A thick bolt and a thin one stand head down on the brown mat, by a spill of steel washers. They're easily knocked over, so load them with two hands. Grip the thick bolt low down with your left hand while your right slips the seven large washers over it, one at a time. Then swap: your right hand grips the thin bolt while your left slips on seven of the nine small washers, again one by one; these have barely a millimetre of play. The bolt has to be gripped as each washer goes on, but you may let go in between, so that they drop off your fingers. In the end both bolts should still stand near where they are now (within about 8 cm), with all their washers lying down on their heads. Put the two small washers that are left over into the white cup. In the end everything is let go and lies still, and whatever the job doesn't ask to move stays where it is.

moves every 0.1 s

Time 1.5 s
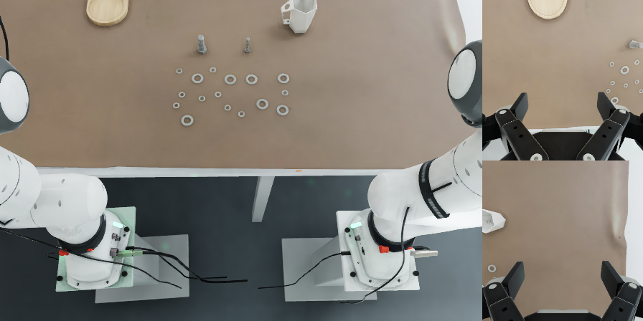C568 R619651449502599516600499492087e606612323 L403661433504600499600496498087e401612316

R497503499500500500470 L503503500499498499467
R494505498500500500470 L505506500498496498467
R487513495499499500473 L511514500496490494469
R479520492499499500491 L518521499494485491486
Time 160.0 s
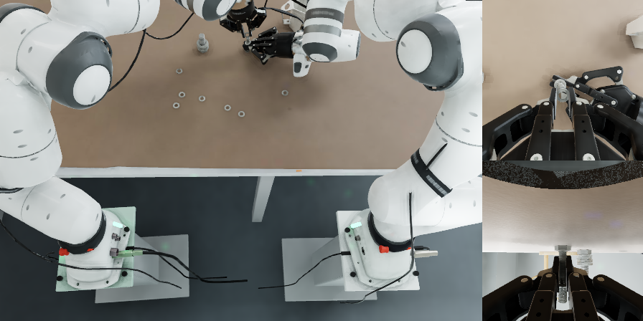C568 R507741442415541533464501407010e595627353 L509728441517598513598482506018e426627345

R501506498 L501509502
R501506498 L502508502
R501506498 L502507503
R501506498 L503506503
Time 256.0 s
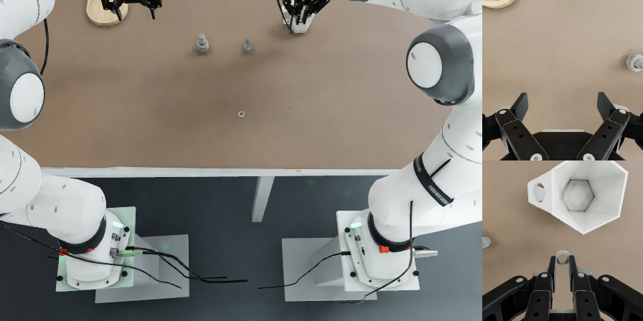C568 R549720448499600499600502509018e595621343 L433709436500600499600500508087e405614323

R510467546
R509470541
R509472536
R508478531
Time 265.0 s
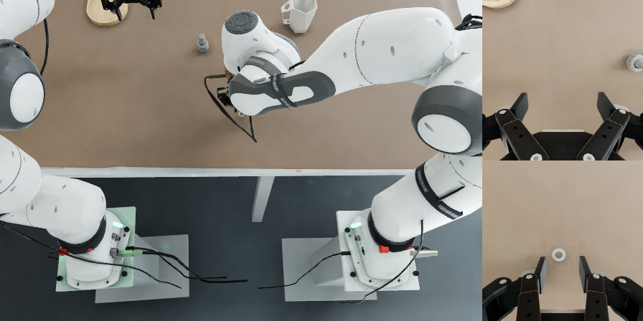C568 R507740384502600501600498508042e586613321 L433708436500600499600500508087e405613323

R493514499
R492513501
R491511502
R491511502
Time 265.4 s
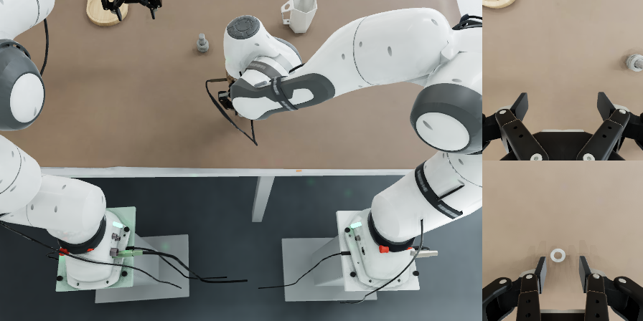C568 R507743383502600500600498508042e586614322 L433708436500600499600500508087e405613323

R492511503
R492511503
R493510503
R493509503
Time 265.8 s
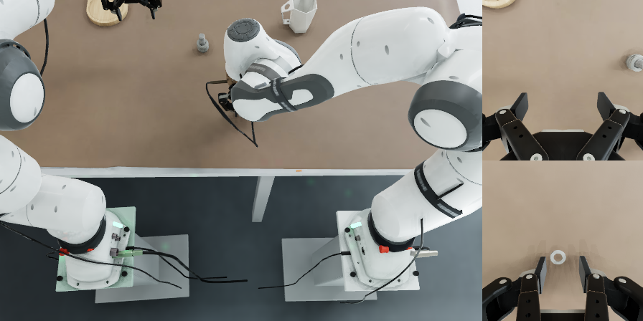C568 R507745383501600500600499508042e585614323 L433708436500600499600500508087e405613323

R493508503
R493508503
R493508503
R493507504
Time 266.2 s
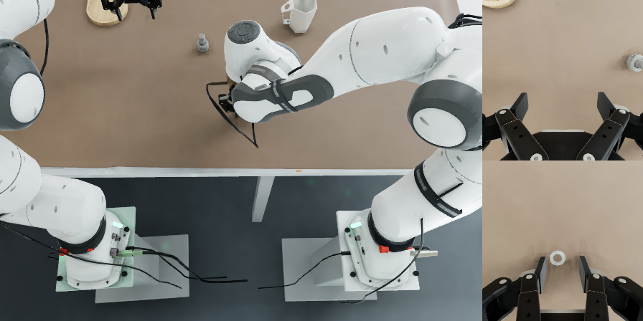C568 R507746382501600500600499508042e585614324 L433708436500600499600500508087e405613323

R493506504
R492505504
R492504504
R492504504
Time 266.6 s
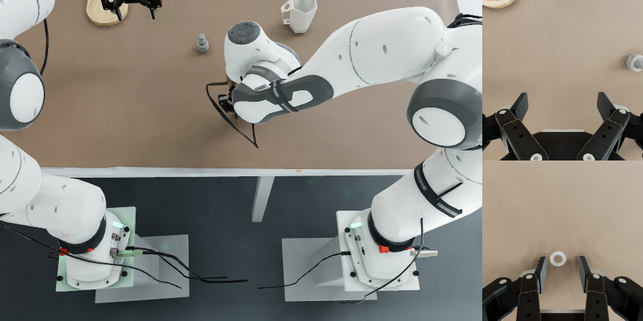C568 R507746382501600500600499508042e585614324 L433708436500600499600500508087e405613323

R493504504
R494503503
R496501503
R497501502
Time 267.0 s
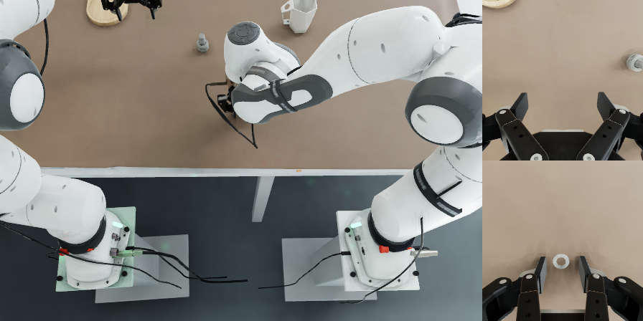C568 R506747383500600500600500508042e585615325 L433708436500600499600500508087e405613323

R497501502
R497501502
R498501502
hold
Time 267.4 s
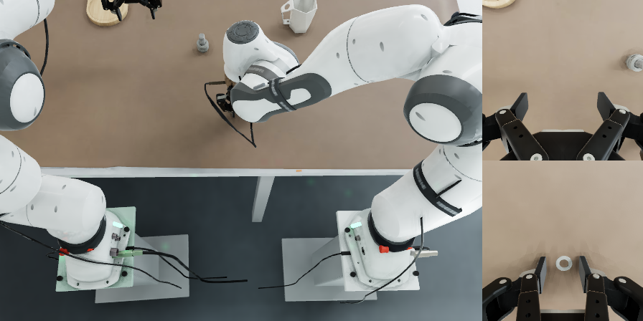C568 R505747383500600500600500508042e585615326 L433708436500600499600500508087e405613323

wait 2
R502501499
R502501499
R502501499
R502501499
R502501499
R502501499
R502500499
R502499499
R502499499500500499460
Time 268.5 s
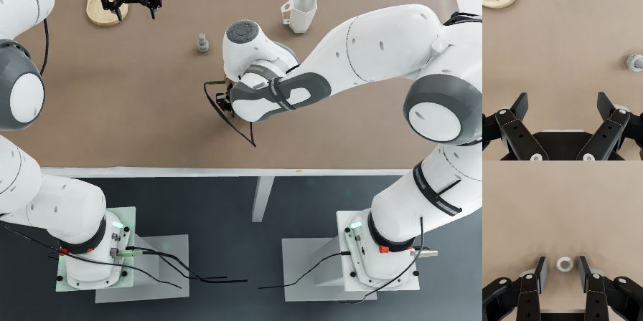C568 R505747384500600500600500508040e584615326 L433708436500600499600500508087e405613323

R502499499500500499460
R501499499500500500461
R501500498500500500479
R502497497500500500482
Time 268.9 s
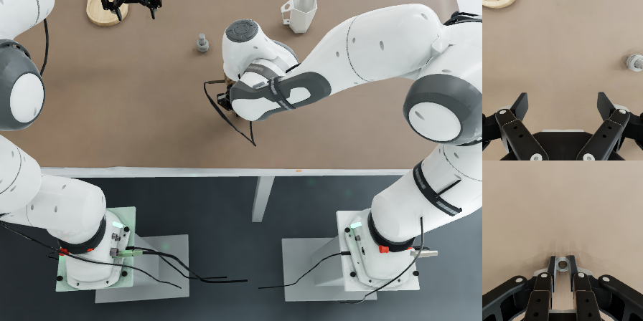C568 R505746384500600500600500508018e585615326 L433708436500600499600500508087e405613323

R502497497500500500482
R502493497500500500482
R502489497
R503479500
R505468502
R511462514
R516457524
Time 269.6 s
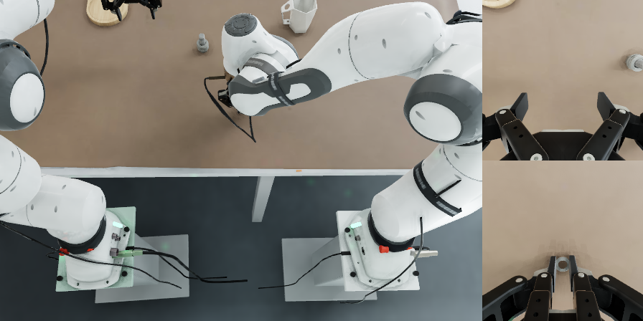C568 R506743387502600500600498507018e585615326 L433708436500600499600500508087e405613323

R516461522
R519465525
R519468526
R520470528
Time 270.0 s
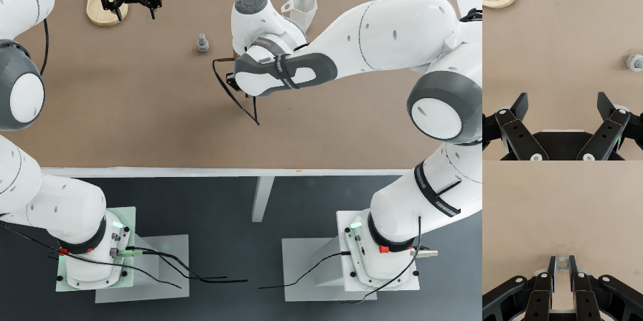C568 R512738397502600500600498507018e587614326 L433708436500600499600500508087e405613323

R521469531
R521469532499499503490
R519470531499498503490
R517471532499498503490
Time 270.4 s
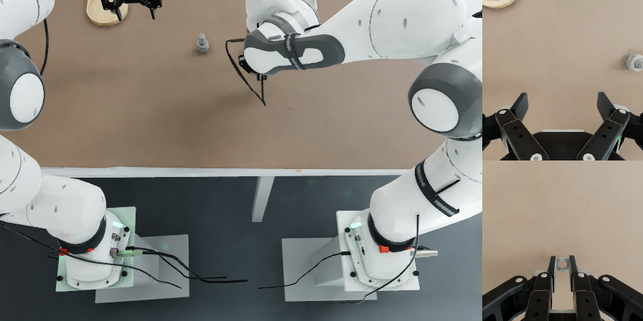C568 R521734409503600501600497506018e589615328 L433708436500600499600500508087e405613323

R515472533499498503490
R513474533499498503490
R513476535499498503490
R513477537499497503490
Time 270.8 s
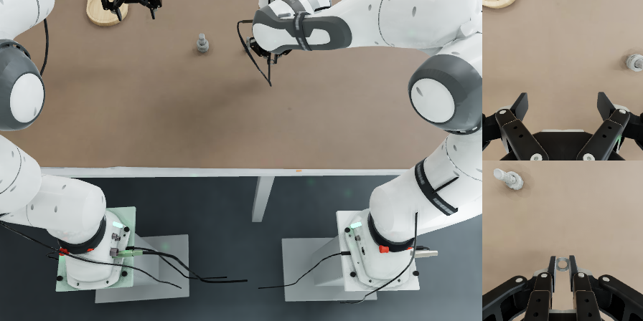C568 R528729419503600501600497505018e590615330 L433708436500600499600500508087e405613323

R513478536499497503490
R513477538499497503490
R513476539499497503490
R513475538500496503490
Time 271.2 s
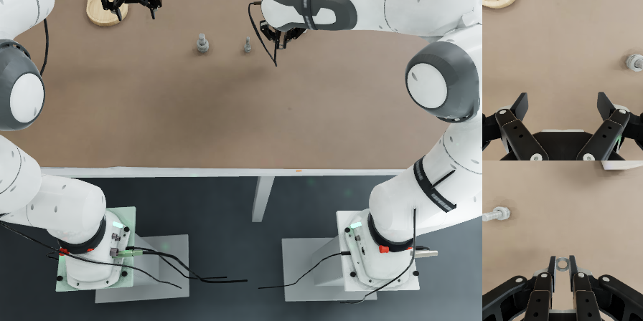C568 R535726431502600500600498505018e592617335 L433708436500600499600500508087e405613323

R513475539500496502490
R514474540500496502490
R513474539500496502490
R513474540501496502490
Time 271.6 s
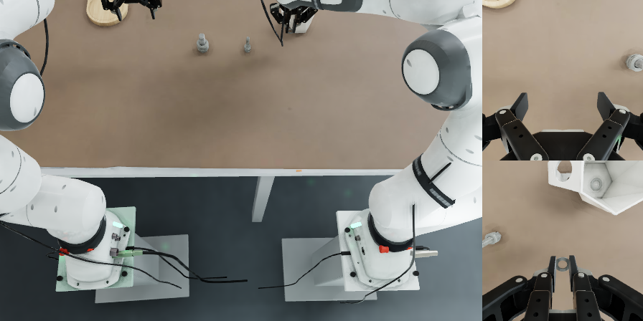C568 R542723443501600499600499504018e593620341 L433708436500600499600500508087e405613323

R514474541501496502490
R513474540501496502490
R511474538501496502490
R509475534501496502490
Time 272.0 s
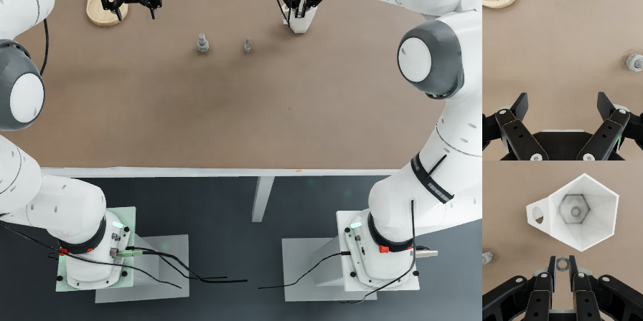C568 R549720454501600499600499504018e594624348 L433708436500600499600500508087e405613323

R505476529501496501490
R501477521501496501490
R498479518501495502490
R497481515501495502490
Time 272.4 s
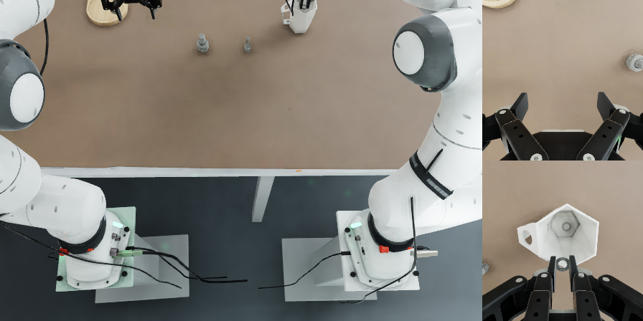C568 R552719461502600499600498504018e594627352 L433708436500600499600500508087e405613323

R498482513501495502490
R498483512501496502490
R497483510501496502490
R496482507501496502490
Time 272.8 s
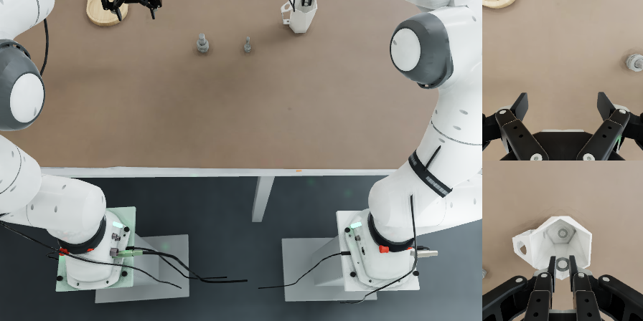C568 R554719464502600499600498504018e594629355 L433708436500600499600500508087e405613323

R495482507501495502490
R495482507501495502490
R495482507501495502490
R495482506501495502490
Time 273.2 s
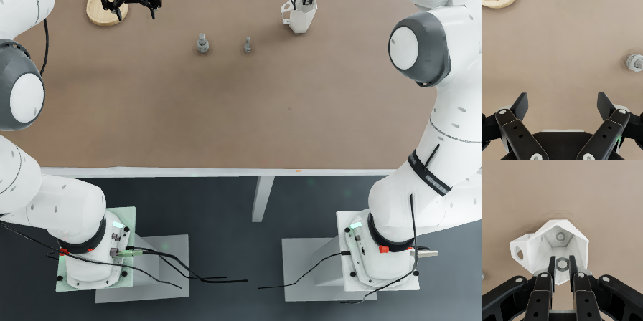C568 R555720466502600498600499504018e594630356 L433708436500600499600500508087e405613323

R494481504502495502490
R493481502502495502490
R492480501502496502490
R492480501502496502490
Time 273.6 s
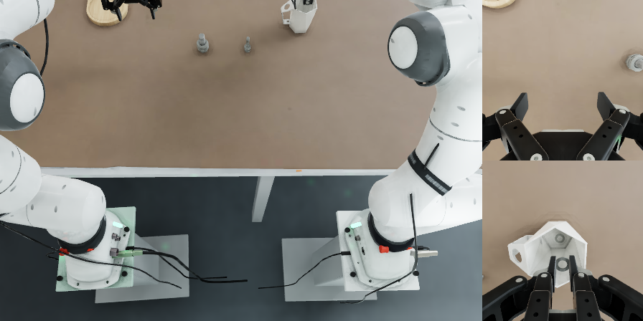C568 R555720466501600498600499504018e594631357 L433708436500600499600500508087e405613323

R492480501502496502490
R492481500501496502490
R493485497501497501490
R495490495
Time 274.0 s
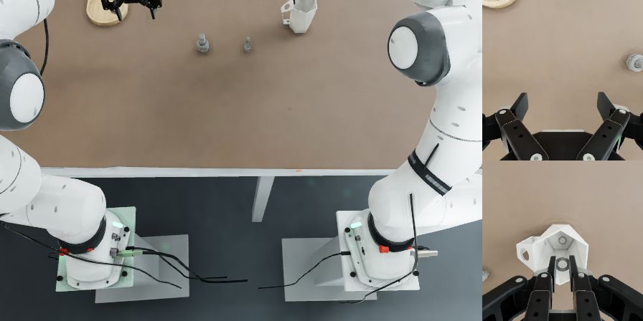C568 R554717468501600500600499507018e594631357 L433708436500600499600500508087e405613323

R497495494
R499498494
R500500495
R501502496
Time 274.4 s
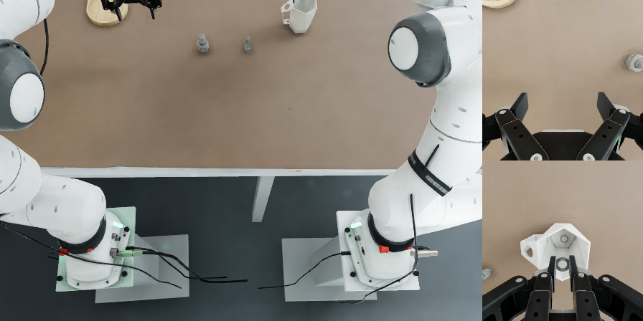C568 R553715467501600501600499508018e594630356 L433708436500600499600500508087e405613323

R501502496
R501502496
R500501497
hold
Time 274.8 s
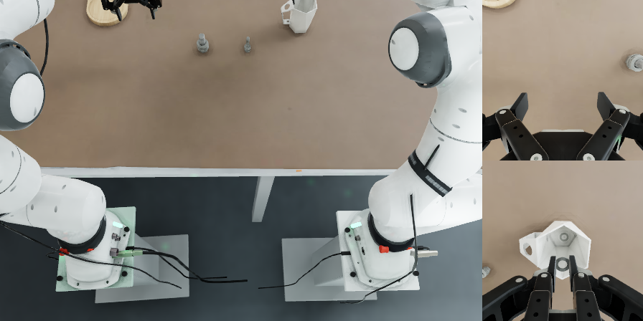C568 R553715466501600500600499508018e594630356 L433708436500600499600500508087e405613323

hold
hold
R501501502
R501501503
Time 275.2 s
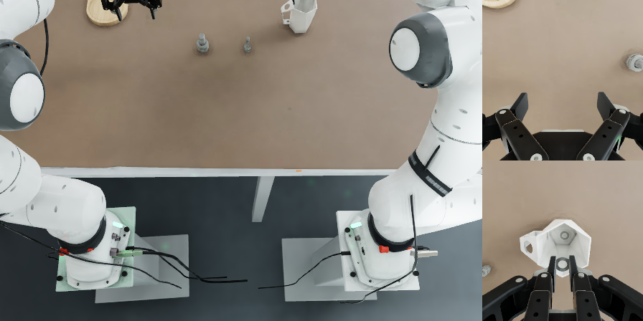C568 R553715466501600500600499508018e594629355 L433708436500600499600500508087e405613323

R500501503
R500501502
hold
hold
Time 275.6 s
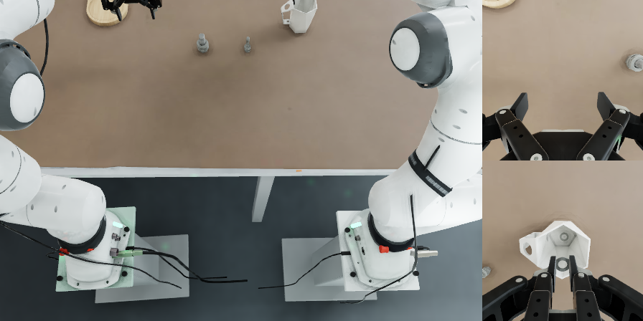C568 R553715466500600500600500508018e594629355 L433708436500600499600500508087e405613323

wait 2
R500503501
R500507501
R500514500
R500520500
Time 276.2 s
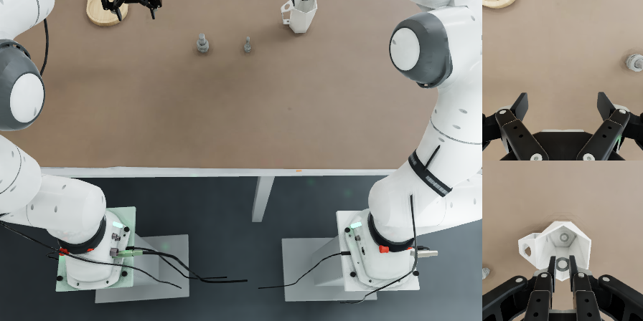C568 R553717466500600500600500508018e594629355 L433708436500600499600500508087e405613323

R499524501
R499526502
R499527503
R498527504
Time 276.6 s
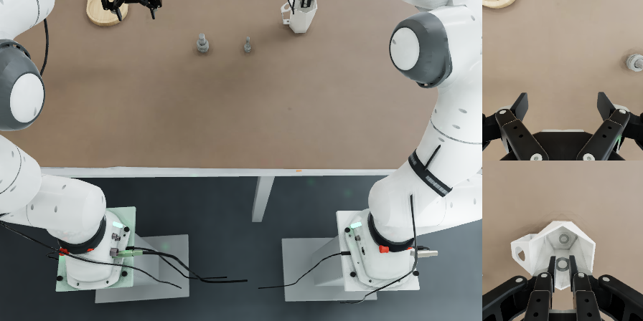C568 R554723465500600500600500508018e594629355 L433708436500600499600500508087e405613323

R498524505
R498521506
R498517506
R498515506
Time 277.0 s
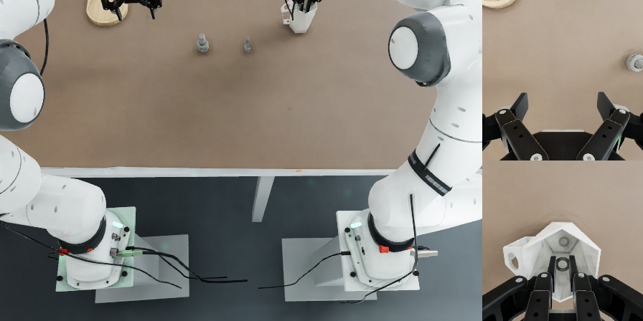C568 R554728465500600500600500508018e594630356 L433708436500600499600500508087e405613323

R497512506500500500514
R497509506500500500507
R497507506500500499507
R498506507
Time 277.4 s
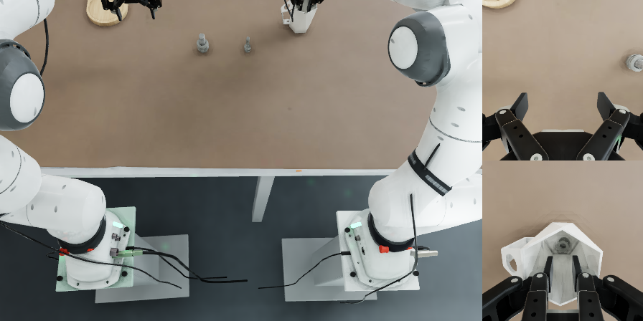C568 R554729465500600500600500508025e594630356 L433708436500600499600500508087e405613323

R498502507
R498498507
R498486507
R498476507
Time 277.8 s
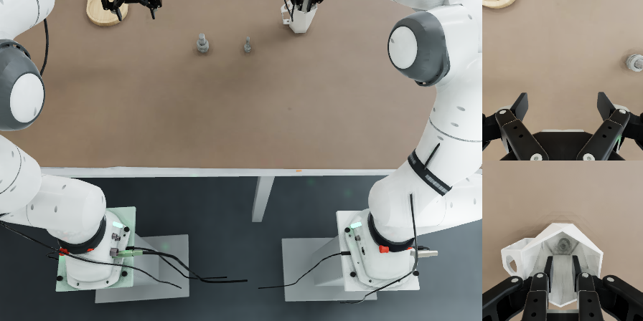C568 R554728465499600501600501508025e594630356 L433708436500600499600500508087e405613323

R498466505
R499459502
R512457495498500499540
R525457489498500499540
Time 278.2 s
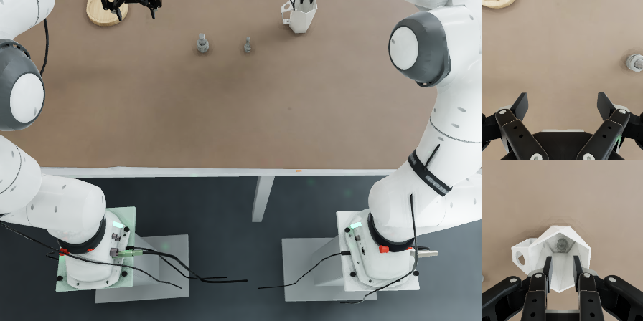C568 R555720467500600501600500507034e595629355 L433708436500600499600500508087e405613323

R537467484498500500540
R545476481498500500540
R546485478498499500533
R546490474498499499519
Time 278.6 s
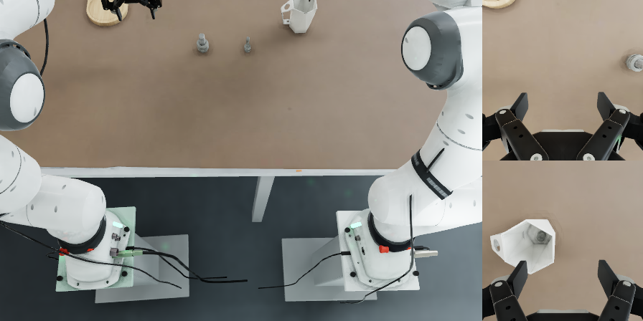C568 R567713466500600501600500507085e598625351 L433708436500600499600500508087e405613323

R545491473498499500506
R542490475
R543489476
R544489477
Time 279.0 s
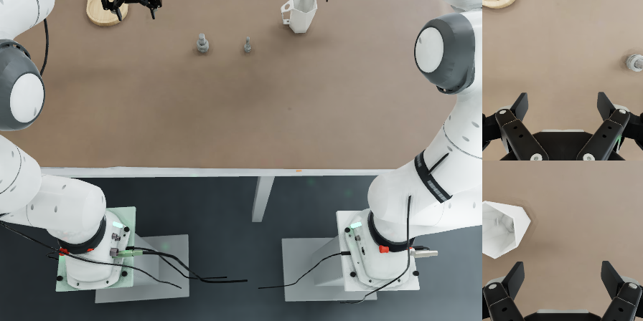C568 R581712461500600499600500508088e602622346 L433708436500600499600500508087e405613323

R542490477
R542490477
R542490477
R540490478
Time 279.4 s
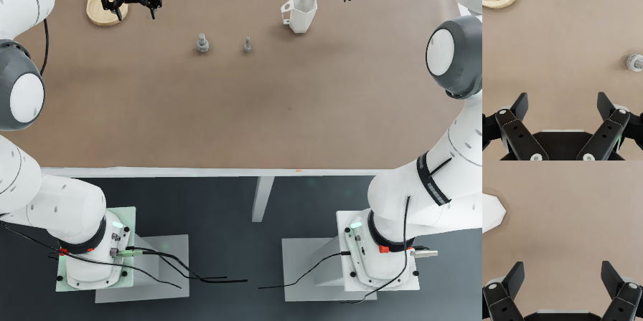C568 R595710457500600499600500508088e604619341 L433708436500600499600500508087e405613323

R539490479
R535491480
R530491481
R522492484
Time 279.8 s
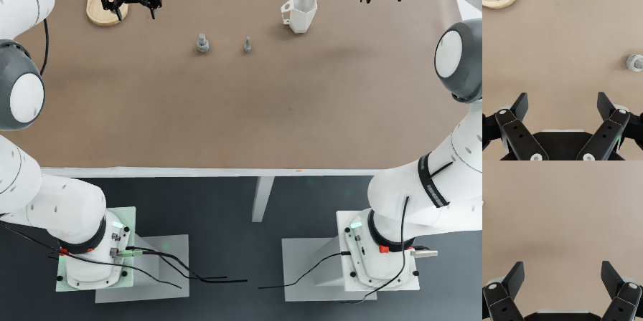C568 R607709453500600499600500507088e606617337 L433708436500600499600500508087e405613323

R517493486
R513493487
R511493488
R510493489
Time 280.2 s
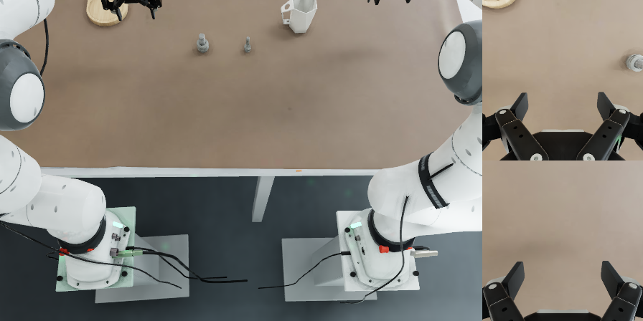C568 R612708452500600499600500508088e607616335 L433708436500600499600500508087e405613323

R509493490
R507494491
R506494491
R506494491
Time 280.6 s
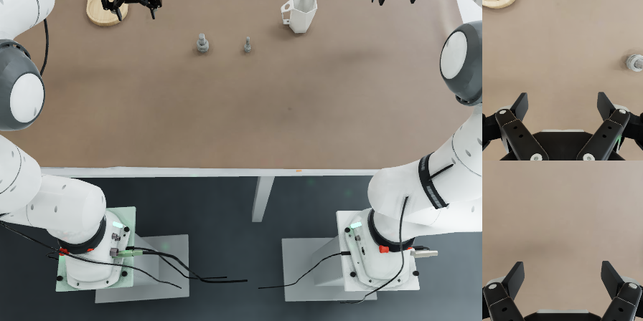C568 R614708451500600499600500508088e607616334 L433708436500600499600500508087e405613323

R506494491
R504494492
R501494492
R499494493
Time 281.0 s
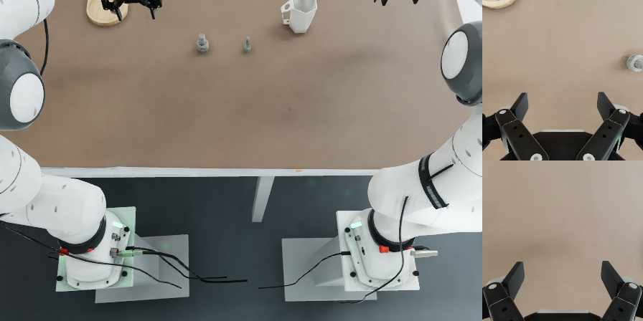C568 R616707450500600499600500508088e608615334 L433708436500600499600500508087e405613323

R498494493
R498494493
R498495493
R499495493
R500496495
R501498497
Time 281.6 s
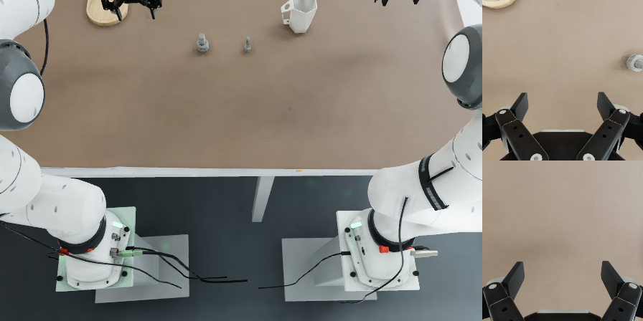C568 R615706449500600500600500508088e607615332 L433708436500600499600500508087e405613323

hold
hold
R500502502
R500501502
